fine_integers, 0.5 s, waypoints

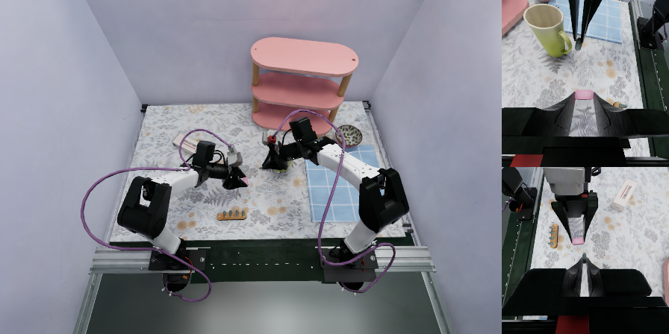R 301 -12 157, -1 89 -45, 100 -1 -3, 6. L 279 64 86, 6 -93 -37, -99 -11 12, 36. Camera -177 29 949, 51 1 -86, 0 -100 -1
30146,-1178,15719,-15601,-15253,-9262,642,27928,6420,8608,16103,-13266,9697,3615

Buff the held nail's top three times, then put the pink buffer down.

29985,-1326,15584,-15697,-15211,-9129,190,30375,5674,4385,17676,-12246,12181,2602
